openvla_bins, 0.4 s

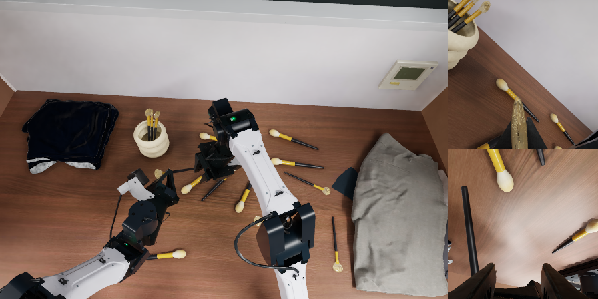R -62 70 797, -50 53 68, 44 83 -33, 33. L -155 68 791, 18 -75 63, 69 -36 -63, 6. Camera 903, 2 -47 -88

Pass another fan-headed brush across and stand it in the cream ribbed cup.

166 143 134 128 147 124 94 107 87 123 105 94 153 0
